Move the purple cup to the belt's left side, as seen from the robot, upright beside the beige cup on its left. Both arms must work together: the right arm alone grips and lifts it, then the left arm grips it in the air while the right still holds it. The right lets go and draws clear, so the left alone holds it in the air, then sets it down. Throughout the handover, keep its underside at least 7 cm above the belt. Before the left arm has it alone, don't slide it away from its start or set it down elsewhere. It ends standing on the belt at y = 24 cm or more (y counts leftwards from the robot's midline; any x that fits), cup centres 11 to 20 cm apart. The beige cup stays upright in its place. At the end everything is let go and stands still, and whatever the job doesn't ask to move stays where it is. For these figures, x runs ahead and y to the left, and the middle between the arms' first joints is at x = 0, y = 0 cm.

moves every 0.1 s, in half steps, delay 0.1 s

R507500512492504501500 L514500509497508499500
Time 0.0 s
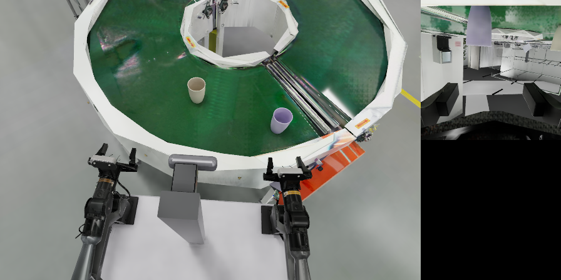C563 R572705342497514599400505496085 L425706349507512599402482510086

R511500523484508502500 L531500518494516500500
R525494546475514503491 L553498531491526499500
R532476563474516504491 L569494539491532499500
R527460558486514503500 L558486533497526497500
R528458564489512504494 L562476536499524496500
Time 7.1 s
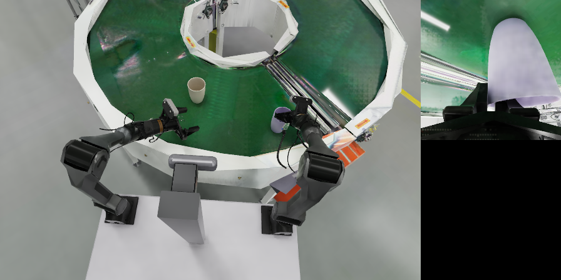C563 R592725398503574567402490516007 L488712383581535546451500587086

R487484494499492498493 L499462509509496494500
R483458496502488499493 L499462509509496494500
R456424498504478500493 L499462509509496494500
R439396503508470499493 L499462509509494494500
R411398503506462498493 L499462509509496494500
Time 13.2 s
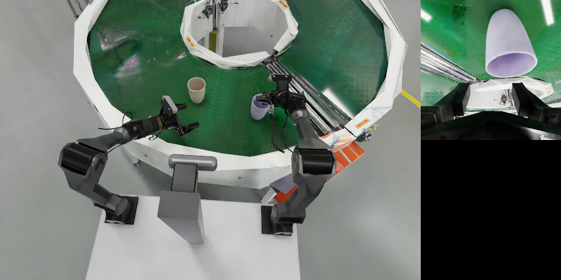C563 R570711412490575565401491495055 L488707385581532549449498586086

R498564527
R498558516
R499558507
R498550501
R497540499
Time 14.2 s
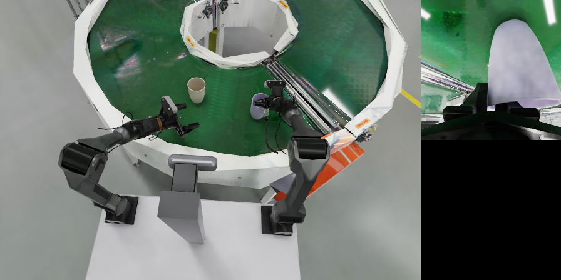C563 R570725417490574566401492494007 L488707385581532549449498586086

R500510494496502501493
R500510494497502503493
R495484493497498503493
R493460492499494503493
R474424489499486503493
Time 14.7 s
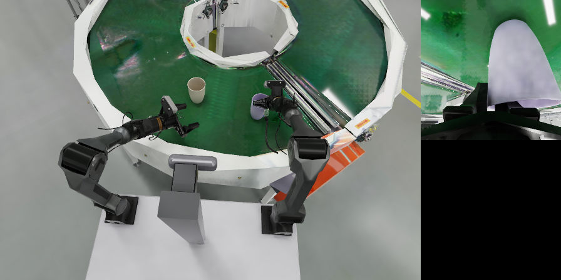C563 R570725417489575565401492494007 L488707385581532549449498586086

R458394487501478504493
R431390482501468504493
R411402477501462502493
R403428474496462501493
R405446473494464502493
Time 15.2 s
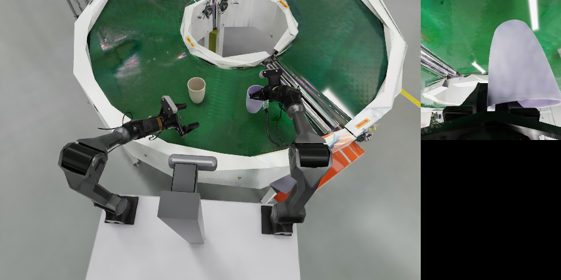C563 R559707416478574563404493475007 L488707385581532549449498586086

R417460475494470502493
R419466476495472504493
R415468476495470504493
R418474477495472504493
R413480477495470504493
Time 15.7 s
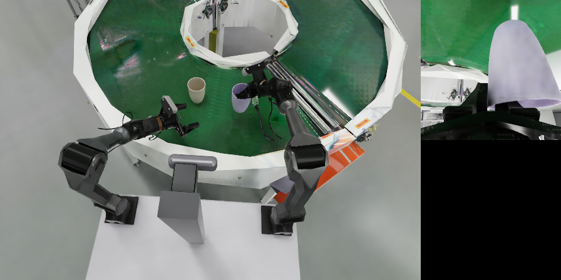C563 R541699412465575556412494454007 L488707385581532549449498586086

R411488475493470505493
R415490476493470505493
R412492475493470505493
R412492475493470505493
R416492473493472505493
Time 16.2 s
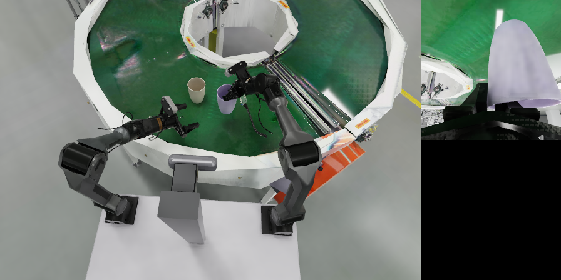C563 R525696409455576547423495436007 L488707385581532549449498586086

R441494476492480507493
R451496479492484507493
R454496482494486507493
R453494480494486507493
R457494478494486507493
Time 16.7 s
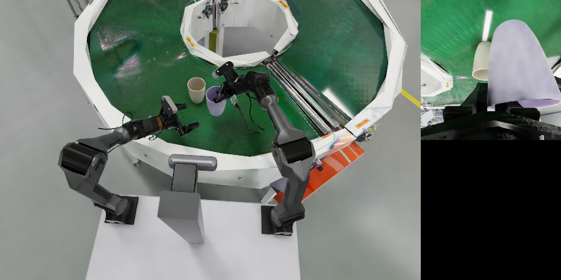C563 R514696407450576541432495427007 L488707385581532549449498586086

R464494480494488507493
R469494482494490507493
R472494483494490507493
R472492483494492507493
R471492481492492507493
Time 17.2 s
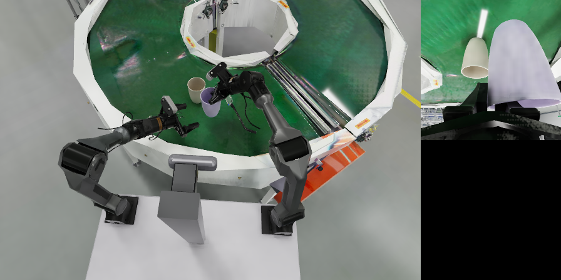C563 R508696406447576538437495422007 L488707385581532549449498586086

R474492483492492507493
R480492482491494506493
R487492484493496505493
R490492485494498507493
R491494484494498507493
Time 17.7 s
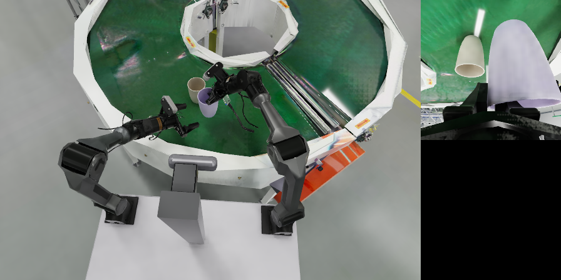C563 R506696406446576536440494420007 L488707385581532549449498586086

R492494486494498507493
R492492486494498507493
R492494486494500507493
R492494486494500507493
R492494486492500507493
R492492486492500507493
R492494486494500507493
R492492486494500507493
R492494486494500507493
R492494486494500507493
R492492486494500507493
R492492486494500507493
R492494486492500507493
R492494486494500507493
R492494486494500507493
R492494486494500507493
R494494485494500507493
R494494485494500507493
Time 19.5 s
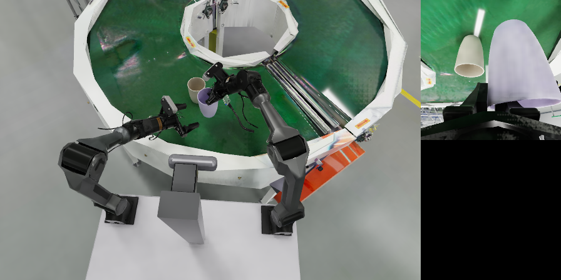C563 R506696405446576535440495420007 L488707385581532549449498586086

R495492487493500505493
R496490489495500504493
R496490489496498506493
R496490489496498506493
R496490489495498504493
R496492489495500504493
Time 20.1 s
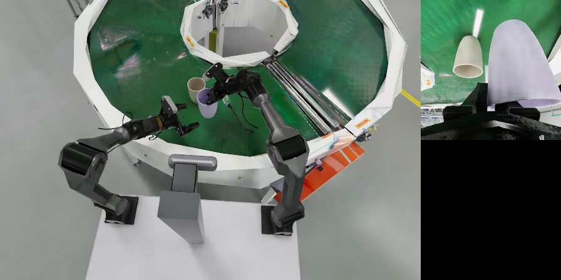C563 R505697405445576535440493420007 L488707385581532549449498586086

R496490491495500504493
R496492491 L516500507
R496490491 L532502515
R496492491 L549500526498500501500
R496492491 L550500529
R496492491 L545498527
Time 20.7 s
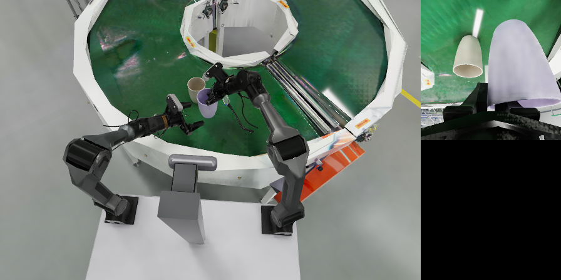C563 R505696405445576535440493420007 L494707387581532548449498586086

R496492491 L532498520497500499500
R496492491 L526496516
R496492491 L521494515
R498494494 L520492512
R499494496 L517492510
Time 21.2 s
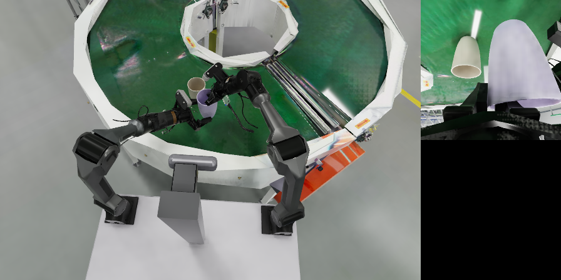C563 R505696404445576533441492420007 L501708392582533548450500586086

R499494498 L511490506
R499494498 L509490507
R499494498 L512490508
R501494497 L512490508
R499494498 L509490505
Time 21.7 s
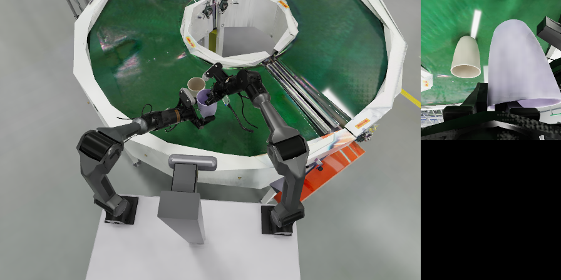C563 R505696404444576533441491420007 L504708393582533548450500586086

R499494498 L506488504
R499494498 L503488503502498499460
R501496497 L501488502502500499460
R499496498 L498490501502500499460
R499496498 L498488501502500499460
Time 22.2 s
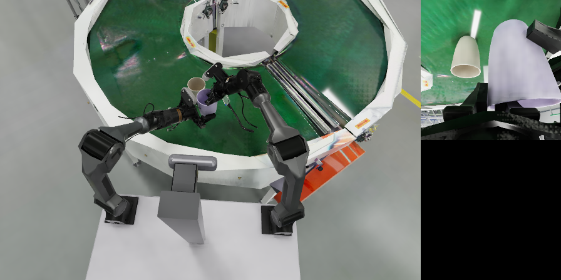C563 R505696404444576533441491420007 L505708394581533548449500586072

R499496498 L498488501502500499460
R499496498 L498488501
R499496498 L498490501
R499496498 L498490501
L498490501
L498490501
L498490501
L498490501
L498490501
L498490501
L497492499
L497492499
L497492499
L497492499
L497492499
L497492499
L497492499
L497492499
L497492499
L498494501
L498496501
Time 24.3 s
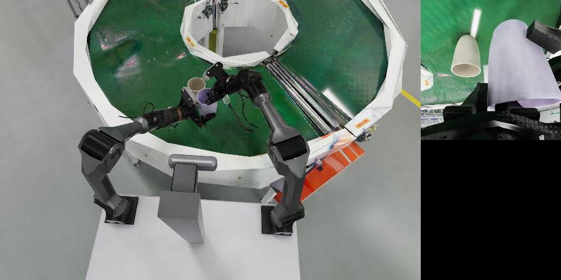C563 R505695404444576533440491420007 L505707394581533548449500586072

L498496501
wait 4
R500502500500500500538
R500502500500500500538
R502504499500500500528
R506510504500500496508
R509512505
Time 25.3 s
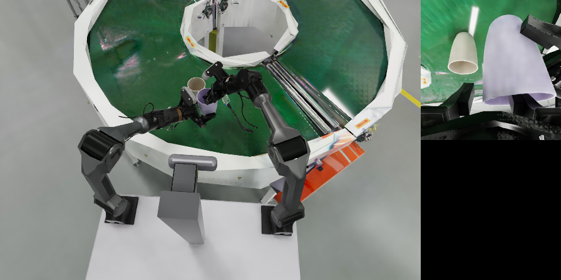C563 R504694403442574533441489420044 L505707394581533548449501586072

R509512505
R509512507
R525496497505504496500
R540478486507508497500
R559470476510514498500
R572466476511520500500
R573476477511522500500
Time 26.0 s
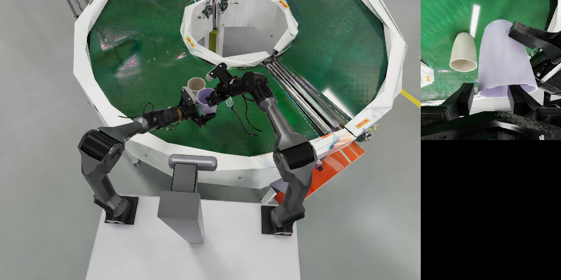C563 R508689398442573536438490422044 L505707394581533548449500586072

R577490476511526500500
R580504473511528500500
R578510475508528499500
R579520477510530498500 L488500507499494498490
R581528476512532497500 L474500517499488498490
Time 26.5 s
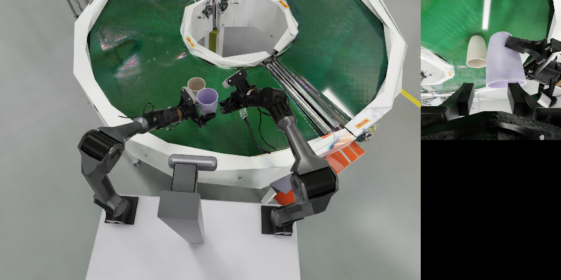C563 R521683387446568549427491432044 L505707394581533548449500586072

R576534480512530497500 L468500522500486500490
R566534489509526496500 L449502535500478500490
R559534496509522494500 L433506544500472500490
R552536501507520495500 L427508549501468502490
R540532510506514493500 L423508550501468502490
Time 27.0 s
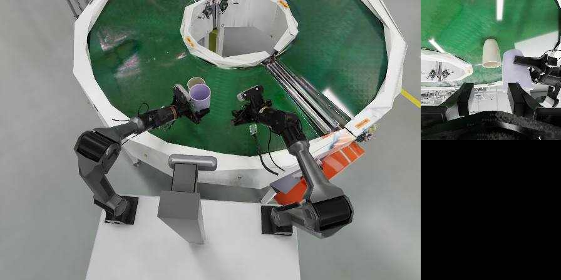C563 R532685379452562562417492444044 L496706400575531558439500579072

R527526519503510492500 L423506550501468502490
R519524525501506491500 L424506547500470500490
R517524526501506491500 L424508547500470500490
R517524526500504489500 L424508547500470500490
R517524526500504489500 L425510545500470500490
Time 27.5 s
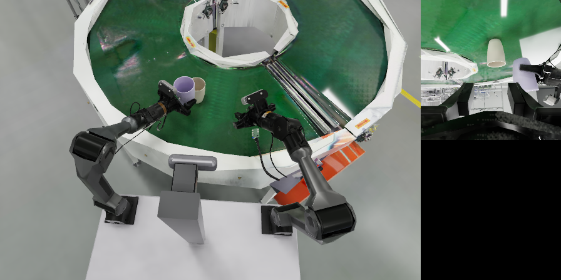C563 R534685377454560565415492447044 L481707410561531573423499564072

R515524526500504489500 L426512547500470500490
R515524526500504489500 L424516547500472500490
R515524526500504489500 L429518548498474501490
R515524526500502489500 L429522550500474500490
R514524525500502489500 L431522553502474499490
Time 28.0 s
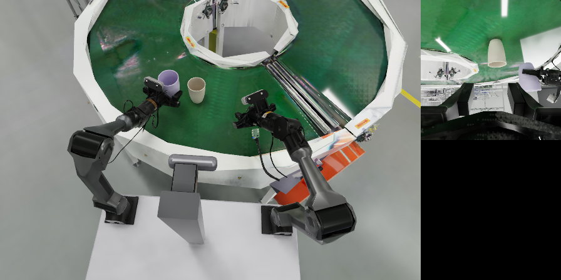C563 R535686377454561565415492448044 L465708419544530585411499546072

R515524526500502489500 L433518555504476499490
R515524526500504489500 L438522555504478499490
R515524526500504489500 L442524555506480498490
R514524525500502489500 L447524556508482499490
R512524525500502489500 L458538551508484499490
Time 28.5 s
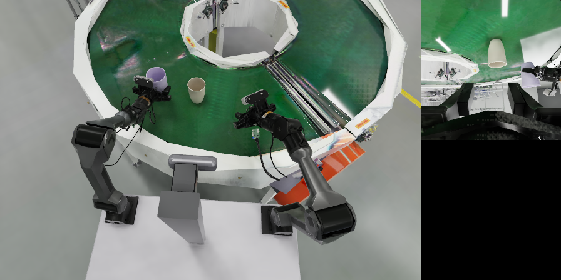C563 R535686377454561565415492448044 L451715429527532591404501528072

R512524525500502489500 L468546545509488501490
R514524525501502491500 L476546537507490501490
R514524525501502491500 L488528529508494503490
R514524525500502489500 L496518521508498503490
R515524526500504489500 L502512516510500503490
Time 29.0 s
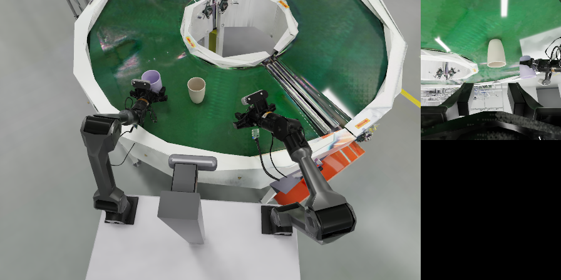C563 R535686377454561565415492447044 L444728436517534593402501517072

R515522526498504490500 L505512513510502503490
R515522526500504489500 L507510512508502503490
R515522526500504489500 L508500510508504503490
R515522526500502489500 L510494509510504503490
R513522527500502489500 L512492508510504503490
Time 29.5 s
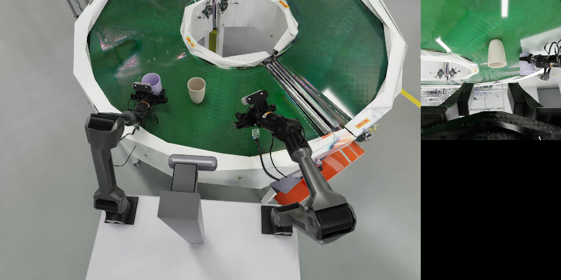C563 R535686377455561565415492448044 L442734437514535593401500515072

R513522527500502489500 L512494508510504503490
R513522527501502491500 L514494507510504503490
R512522525501502491500 L516492507510506503490
R513522527501502491500 L516490507510506503490
R515522526500504489500 L516486507510506503490
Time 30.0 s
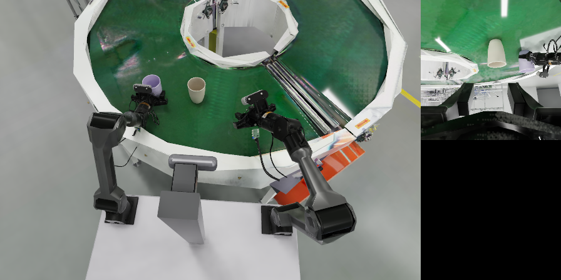C563 R535686377454561565415492448044 L442737437513535593401500514072

R515522526500504489500 L516482507510506503490
R515522526500504489500 L517478506509506501490
R515522526500504489500 L517478506509506501490
R513522527501502491500 L515480505509506501490
R513522527501502491500 L515480505509506501490
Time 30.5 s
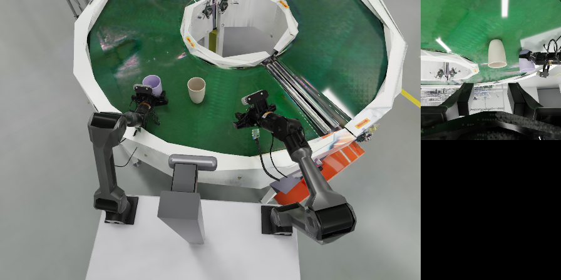C563 R535686377455561565415492448044 L442737437513535593401499514072

R512522525501502491500 L515480505509506501490
R515522526500504489500 L515480505509506501490
R515524526500504489500 L515480505509506501490
R515522526500504489500 L514482503507506501490
R515522526500502489500 L512488502505504502490
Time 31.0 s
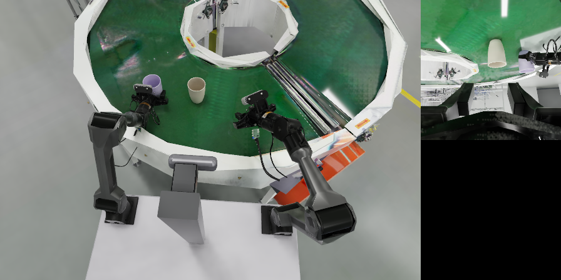C563 R535686377454561565415492448044 L442736438513533594401499514072

R513522527500502489500 L507492501
R513522527500502489500 L505492502
R513522527501502491500 L503494501
R513522527501502491500 L503494501
R513522527500502489500 L503494501
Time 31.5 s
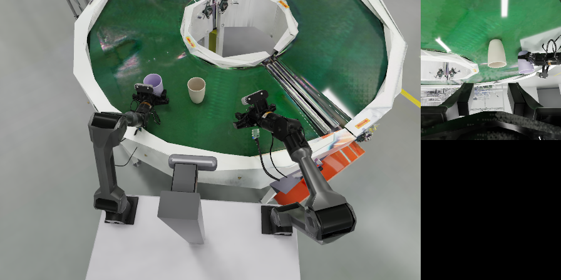C563 R535686377454561565415492448044 L443735438514532594401499515072

R515522526500504489500 L503494501
R515522526500504489500 L503496501
R515522526500504489500 L503494501
R515522526500502489500 L502496499
R513522527500502489500 L502496499
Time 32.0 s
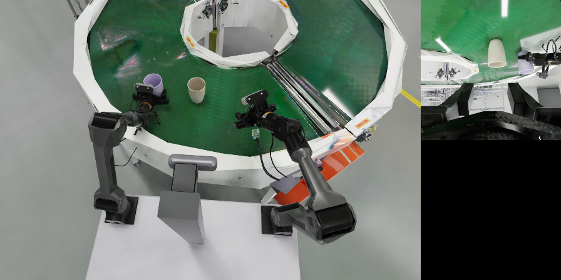C563 R535686377454561565415492448044 L443735438514532594401499515072

R513522527500502489500 L502496499
R513522527501502491500 L502496499
R513522527501502491500 L502496499
R513522527500504489500
R515522526500504489500
R515522526500504489500
R513522527501502491500
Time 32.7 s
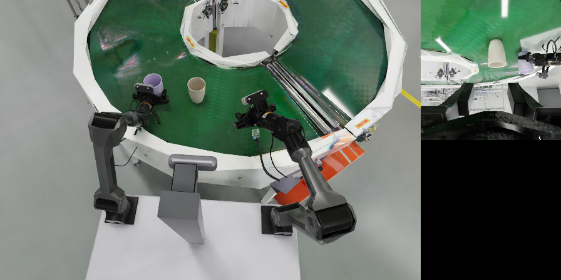C563 R535686377455561565415492448044 L443735438514531594401498516072

R513522527501502491500
R513522527500502489500 L500504506
R515522526500504489500 L498512512
R515522526500504489500 L498520512
R515522526500504489500 L499530507
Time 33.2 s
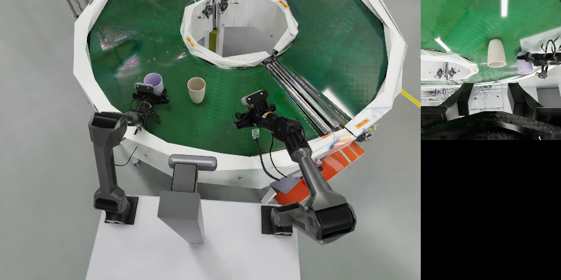C563 R535686377454561565415492448044 L444735439515531594401498516072

R513522527500502489500 L497530503
R512522525500502489500 L497526503
R513522527500502489500 L496520501499500498515
R512522525501502491500 L494520502497500499515
R512522525501502491500 L494520500496500500512
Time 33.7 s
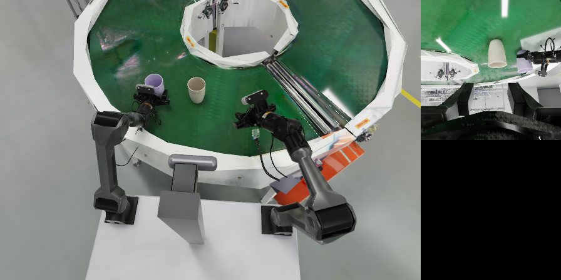C563 R535686377455561565415492448044 L444737439515529594401497517078

R513522527500502489500 L494518500
R515522526500502489500 L494514500
R515522526500504489500 L492514501
R515522526500504489500 L486506475495496498500
R513522527501502491500 L483498451495496498500
R513522527501502491500 L477474416
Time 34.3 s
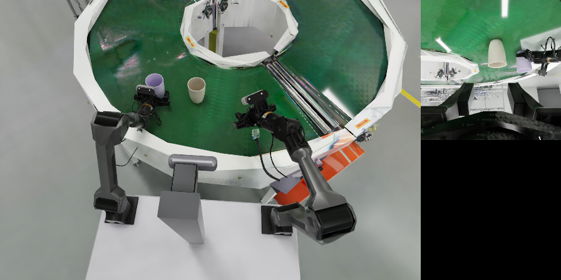C563 R535686377455561565415492448044 L444738437516530594402497518084

R513522527500502489500 L474454398
R515522526500504489500 L474434396
R515522526500504489500 L474426403
R515522526500504489500 L479458437
R513522527500502489500 L486498469491498499500
